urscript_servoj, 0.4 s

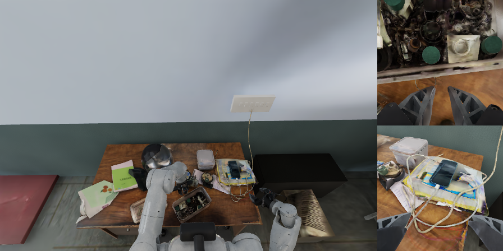R joints -111 -67 138 -113 -2 38 70, 354 -412 180, 74 30 -60, 38 -93 0, 79. L joints 161 100 -99 -74 -44 -36 -29, 405 62 58, -21 -8 -98, -38 93 0, 17. Camera -71 31 1301, 68 -1 -74, -2 -100 0
servoj([-1.9433, -1.1617, 2.4057, -1.9771, -0.0378, 0.6564, 1.2264]) # right
rq_move(0) # right
servoj([2.8020, 1.7407, -1.7333, -1.2871, -0.7712, -0.6318, -0.5042]) # left
rq_move(200) # left

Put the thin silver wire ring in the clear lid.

servoj([2.8404, 1.7595, -1.7368, -1.2353, -0.7654, -0.6399, -0.5179]) # left
rq_move(199) # left
